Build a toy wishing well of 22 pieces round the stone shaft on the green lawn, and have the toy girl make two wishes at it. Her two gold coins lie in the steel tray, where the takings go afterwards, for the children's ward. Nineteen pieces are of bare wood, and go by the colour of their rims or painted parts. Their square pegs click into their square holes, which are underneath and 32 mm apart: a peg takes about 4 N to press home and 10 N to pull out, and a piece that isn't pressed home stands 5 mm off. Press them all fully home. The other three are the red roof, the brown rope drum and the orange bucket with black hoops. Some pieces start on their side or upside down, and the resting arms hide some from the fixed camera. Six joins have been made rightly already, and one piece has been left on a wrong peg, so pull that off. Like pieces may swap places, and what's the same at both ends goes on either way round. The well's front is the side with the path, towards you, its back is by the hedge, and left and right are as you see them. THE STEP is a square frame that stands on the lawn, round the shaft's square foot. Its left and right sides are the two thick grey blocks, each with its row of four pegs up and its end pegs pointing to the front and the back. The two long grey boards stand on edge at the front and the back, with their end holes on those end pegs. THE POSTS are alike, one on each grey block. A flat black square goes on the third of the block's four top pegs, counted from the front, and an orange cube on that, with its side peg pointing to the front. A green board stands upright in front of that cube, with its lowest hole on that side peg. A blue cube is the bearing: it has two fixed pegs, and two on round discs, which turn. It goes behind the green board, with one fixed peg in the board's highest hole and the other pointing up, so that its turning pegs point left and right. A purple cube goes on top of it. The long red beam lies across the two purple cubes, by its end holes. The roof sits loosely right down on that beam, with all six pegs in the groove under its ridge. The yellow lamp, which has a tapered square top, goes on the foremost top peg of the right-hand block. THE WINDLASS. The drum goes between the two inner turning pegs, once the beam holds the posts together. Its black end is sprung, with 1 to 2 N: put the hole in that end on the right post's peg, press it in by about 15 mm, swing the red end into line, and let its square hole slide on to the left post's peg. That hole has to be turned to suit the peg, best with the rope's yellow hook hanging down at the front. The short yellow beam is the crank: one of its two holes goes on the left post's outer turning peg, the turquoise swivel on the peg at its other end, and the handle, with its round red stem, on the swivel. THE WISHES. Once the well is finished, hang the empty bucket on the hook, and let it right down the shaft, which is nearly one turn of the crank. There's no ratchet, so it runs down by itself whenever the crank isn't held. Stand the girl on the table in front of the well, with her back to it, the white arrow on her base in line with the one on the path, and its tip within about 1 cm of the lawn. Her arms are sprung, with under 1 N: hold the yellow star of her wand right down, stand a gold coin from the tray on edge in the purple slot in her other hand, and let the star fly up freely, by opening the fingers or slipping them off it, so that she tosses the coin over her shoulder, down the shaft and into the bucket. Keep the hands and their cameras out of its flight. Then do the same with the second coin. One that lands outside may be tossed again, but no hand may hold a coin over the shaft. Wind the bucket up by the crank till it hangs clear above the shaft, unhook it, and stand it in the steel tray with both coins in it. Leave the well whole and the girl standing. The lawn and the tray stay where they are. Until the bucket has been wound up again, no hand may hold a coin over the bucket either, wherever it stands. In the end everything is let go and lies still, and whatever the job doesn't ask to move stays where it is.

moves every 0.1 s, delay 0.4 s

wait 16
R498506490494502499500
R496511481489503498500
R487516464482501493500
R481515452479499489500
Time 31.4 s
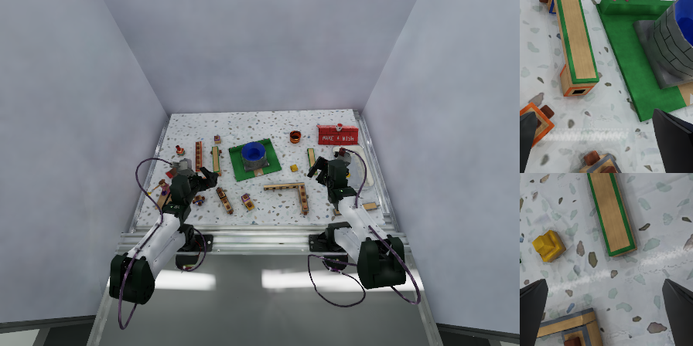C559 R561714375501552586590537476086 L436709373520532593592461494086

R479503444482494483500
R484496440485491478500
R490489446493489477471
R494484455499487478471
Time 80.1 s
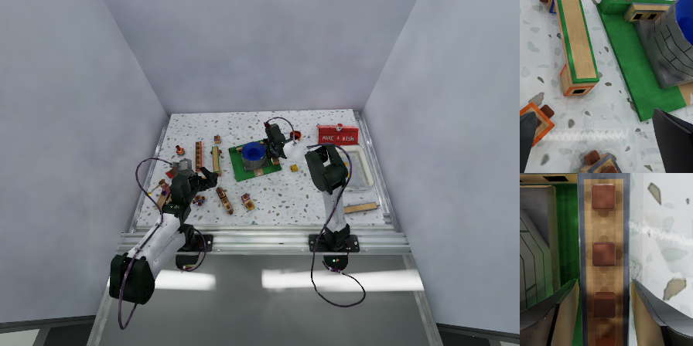C559 R510731415482575564596500527039 L436709373520532593592461494086

hold
R500487498
R500475496
R501468493
R501458494
R500445497505500502500
R499436501507499504500
R501442519509498504500
R504454536510497505500
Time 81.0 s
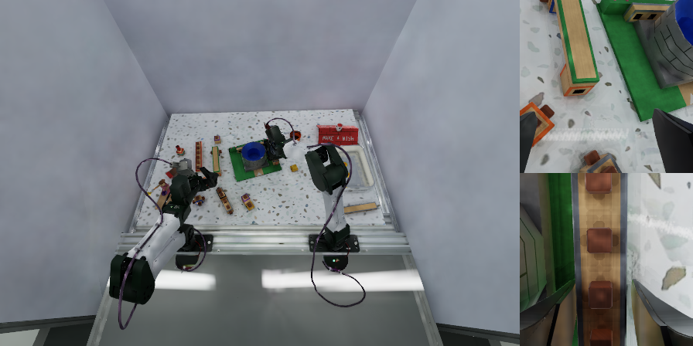C559 R511732412484578561596499527039 L436709373520532593592461494086

R508470547510497504500
R513485552510498504500
R510506540506499502468
R504516527504498501468
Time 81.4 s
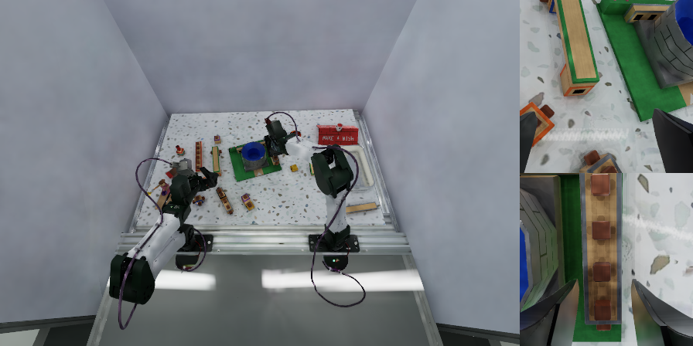C559 R511721413482575563596499528039 L436709373520532593592461494086

R498512517504498502478
R493505512505498503500
R494503510505498503500
R495507507504499502500
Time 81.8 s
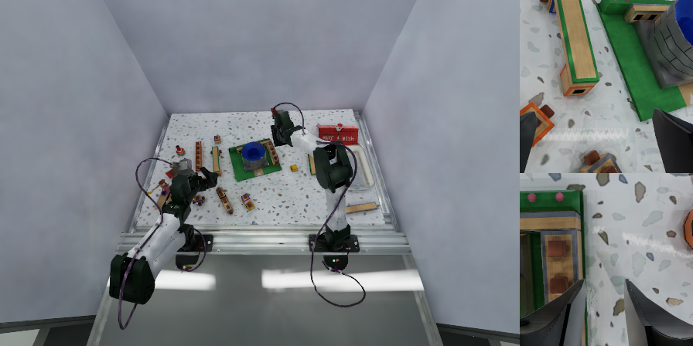C559 R518721425482572567597499526017 L436709373520532593592461494086

R497514502501499501500
R498517499
R499512499
R498505501
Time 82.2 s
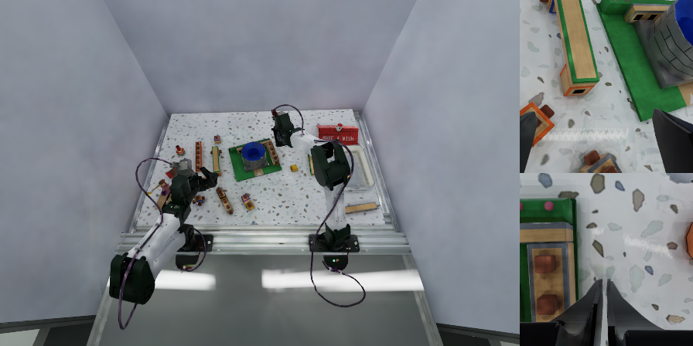C559 R518724428481571568596499527003 L436709373520532593592461494086

R496499504
R496497505
R497498504
R497498503
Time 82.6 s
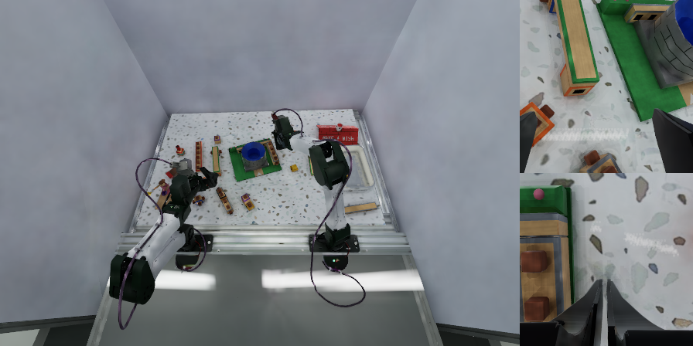C559 R519729427482572567596499527003 L436709373520532593592461494086

R497498503
R497498503
R497499503
R497499503
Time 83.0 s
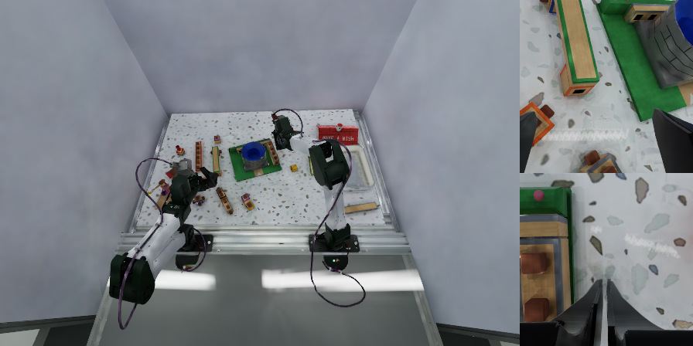C559 R518729427482571568596499527003 L436709373520532593592461494086

R497498503
R497499503
R497499503
R497499503
R497499503
R497499503
R497499502
R498499501
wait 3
R494497500
R488493500501499500500
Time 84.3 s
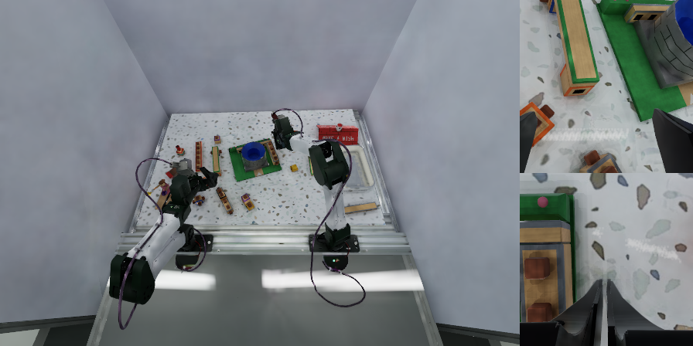C559 R518729428481570569596500527003 L436709373520532593592461494086

R484492499
R479492497501498501500
R478491497
R479490498501500502500
R482490500
R482490500501501502500
R481491499
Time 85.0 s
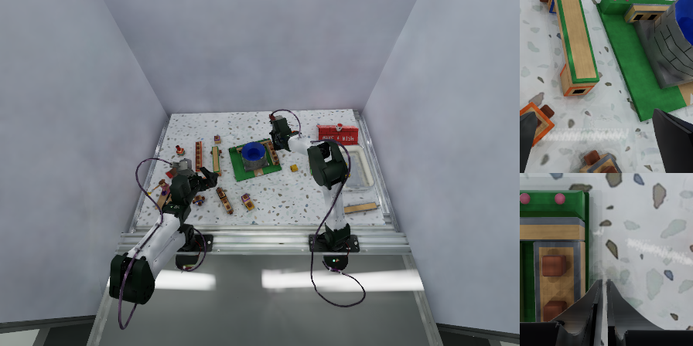C559 R514729427479570568595500530003 L436709373520532593592461494086

R480492497500500502500
R481492497
R483492497500500503500
R487492498
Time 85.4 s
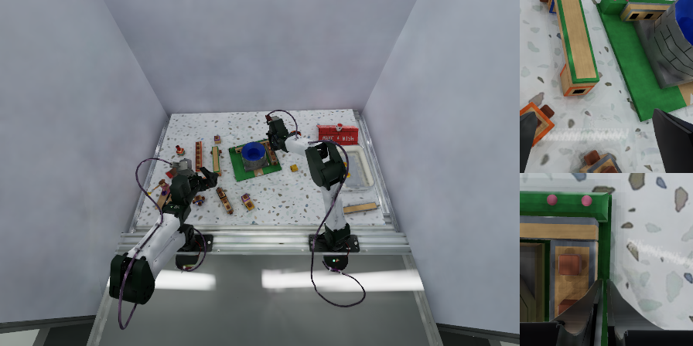C559 R510729426477570568595501531002 L436709373520532593592461494086

R489492499
R489493499
R488493499
R488492499
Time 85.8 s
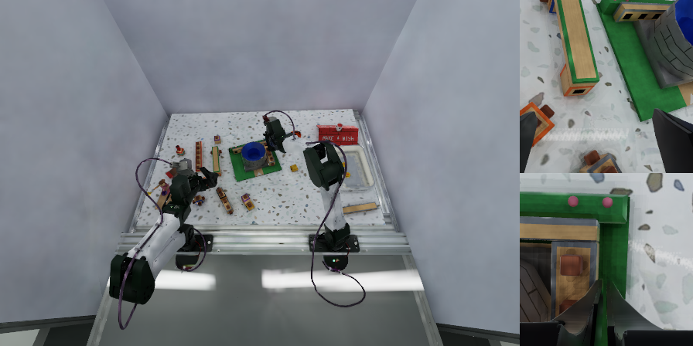C559 R507728425476569568595501532002 L436709373520532593592461494086

R488492499
R489492499
R488492499
R488493499
R489493499
R488492499
R489493499
R488492499
R488492499
R488492499
R489492499
R488492499
R489493499
R489492499
R489493499
R489493499
R489493499
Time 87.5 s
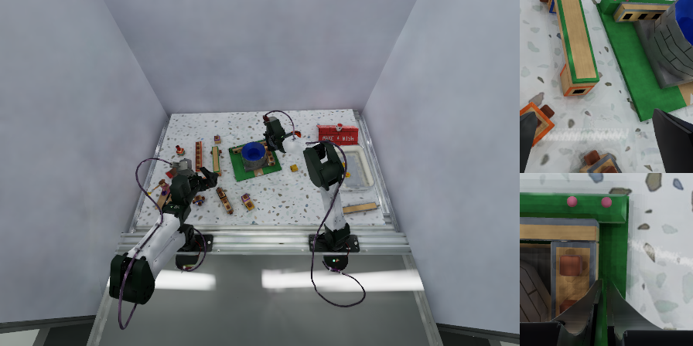C559 R507728425477570568595501531002 L436709373520532593592461494086

R489493499
R489493499
R490493499
R490494499
R491494499
R491495499500498502500
R491495499500498502500
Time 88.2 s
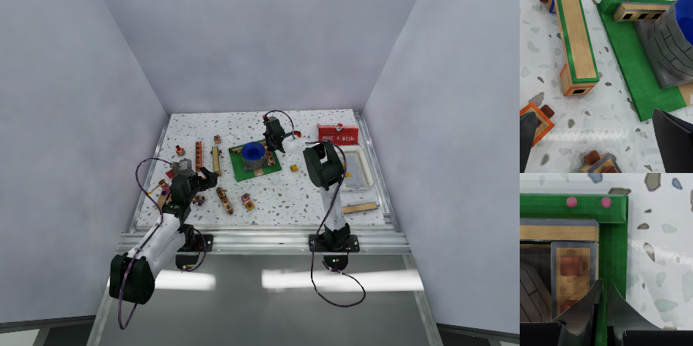C559 R507728425478570568595501530002 L436709373520532593592461494086

R491495499500498502500
R491495499501498503500
R491495499501498503500
R494497500501498502500 L492507497493500506500
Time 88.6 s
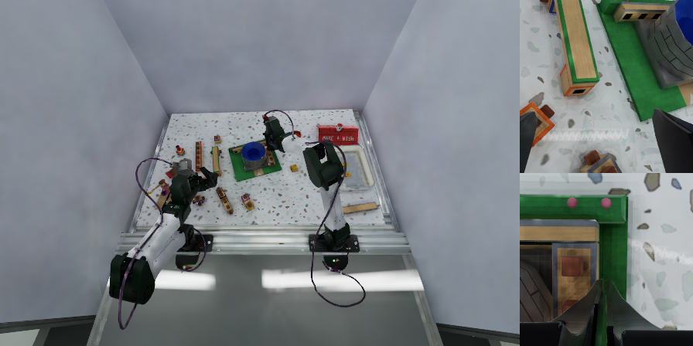C559 R507728425479570568596501529002 L436709373520532593592461494086

R496498500500499501500 L485513494486500512500
R498499500 L472509490478500519500
R500500500500500500500 L462499488473499523500
R506492500499499500500 L454485482470500524500
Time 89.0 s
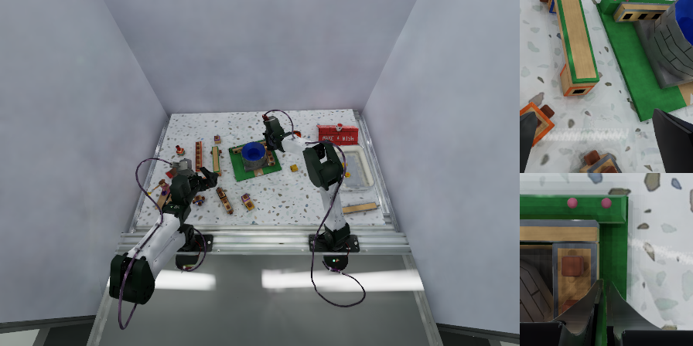C559 R507728425479570568596500529002 L436709373520532593592461494086

R513484501498499499500 L452481474467501523500
R519475500496499498540 L455477469468502519500
R526467499495499498540 L460475466470502515500
R522451491494500499540 L470479467475503510500
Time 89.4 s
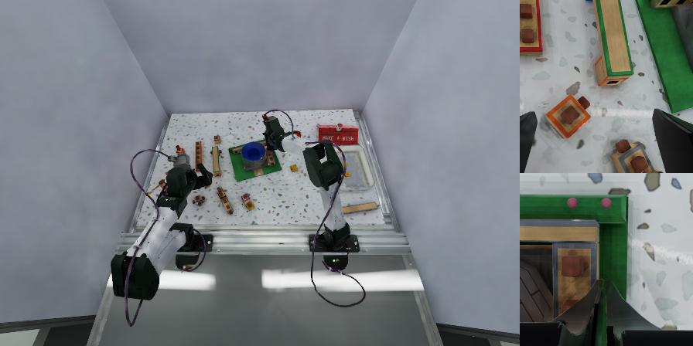C559 R507728425479570568596500529002 L428708373509549587597475504086

R510435480494500500518 L476480469479503507500
R496425465496502499512 L484483478486502504500
R483421453498503499500 L488482487491501502500
R469434439499502499500 L495489492495502501500
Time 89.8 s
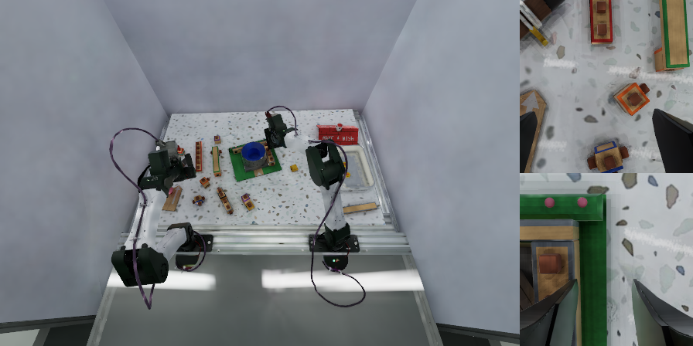C559 R511725426481574564596500529042 L412696371494568573599495512086

R464449433499502497500 L499494494497502500500
R468465431499503496500 L502499495497503499500
R473472433499505496500 L503499496498502499500
R479478431501506495500 L502498497
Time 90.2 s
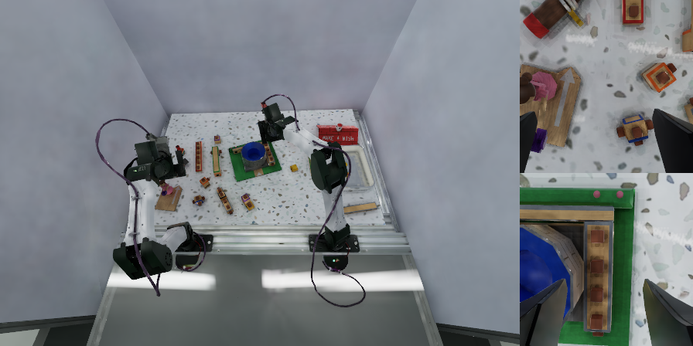C559 R503706418476575562595504531057 L406689367489575566599502514086

R481478431503506496500 L502498497
R484476430505505497500 L502498497
R486478430506505498500 L502497497
R488483431508504499500 L502498497
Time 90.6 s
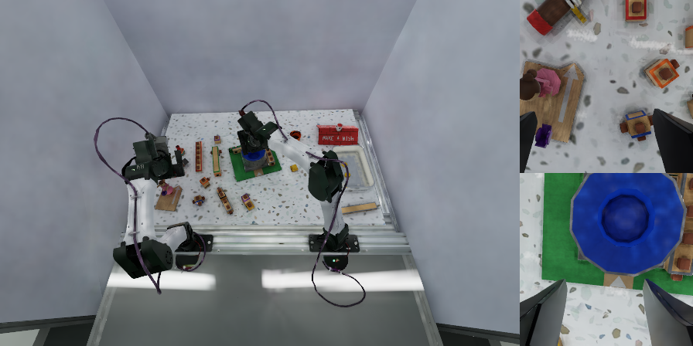C559 R484698395473577557593505537057 L405689367489576564599503513086

R488488432509504501500 L502498497
R485500434510502503500 L502497498
R482508436511501506500 L502497498
R483527455510500506500 L502497497
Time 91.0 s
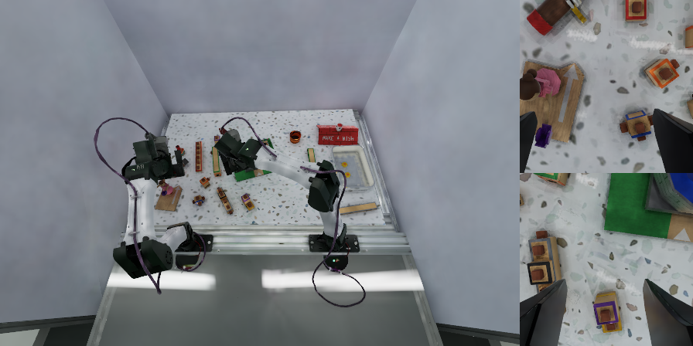C559 R469693369469576557591505542057 L405689367489576564599503513086

R483540473509500506500 L502497497
R494544501508502504500 L502497498
R502545518508504502500 L502497498
R511541525507505498500 L502497498
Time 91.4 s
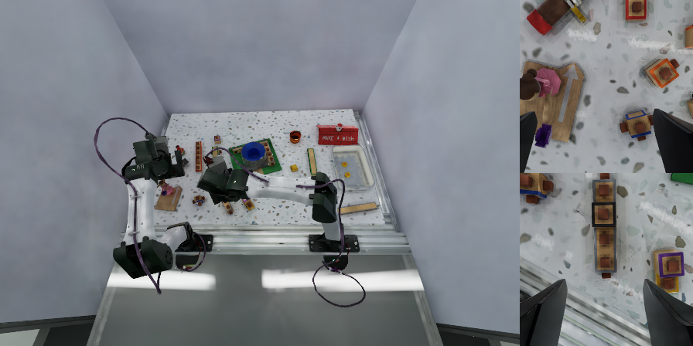C559 R458696340462573557587506550057 L405689367489576564599503513086

R518538526506506494500 L502497498
R517524525506505494500 L502497498
R516514523506505494500 L502497498
R514508520506504495500 L501498499
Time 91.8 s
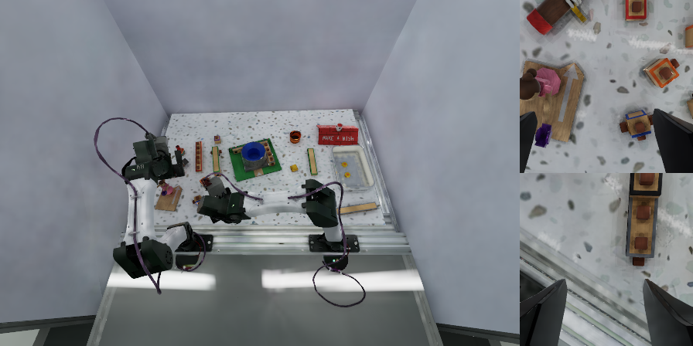C559 R455710331457571556584508554057 L405689366489576564599503513086

R514507519506504495500
R515507519506504495500
R515507519506504494500
R516508519506504494500
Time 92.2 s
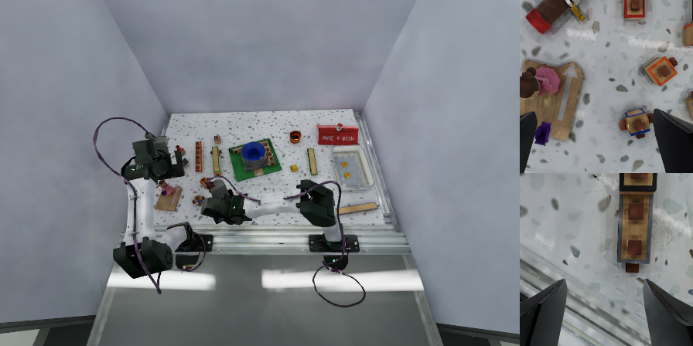C559 R456716333459571557585507552057 L406688366490576564599502513086

R516508519506504494500
R516508519506504494500
R516508519506504494500
R516508519506504494500
